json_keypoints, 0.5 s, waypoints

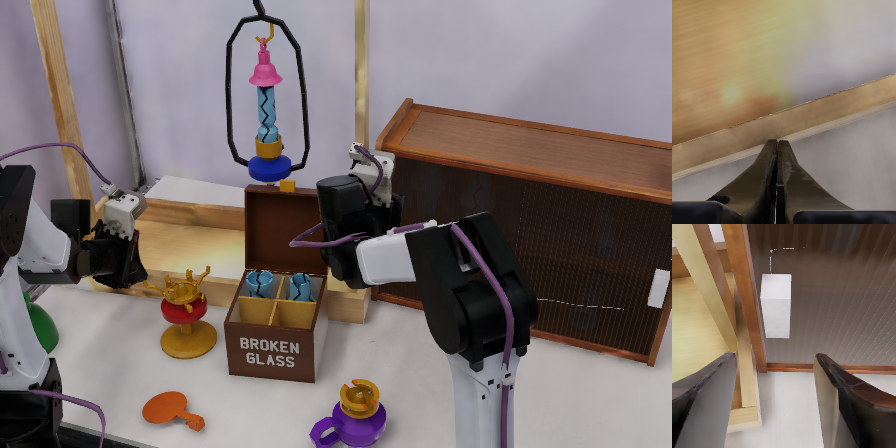R 437 -51 197, 97 -3 -23, -3 -100 0, 45. L 374 356 66, 86 -18 -48, -20 -98 1, 0. Camera -545 -301 884, 79 26 -55, 31 -95 0
{"right": {"points": [320.0, -46.8, 225.3, 437.7, -18.1, 197.2, 435.6, -83.1, 197.3]}, "left": {"points": [271.0, 377.3, 122.9, 372.4, 346.3, 65.9, 376.3, 365.9, 65.7]}}

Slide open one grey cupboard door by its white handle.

{"right": {"points": [323.9, -42.6, 215.1, 442.2, -18.2, 185.7, 437.7, -83.0, 185.8]}, "left": {"points": [266.0, 364.9, 203.0, 367.9, 334.4, 146.4, 371.8, 354.0, 146.5]}}
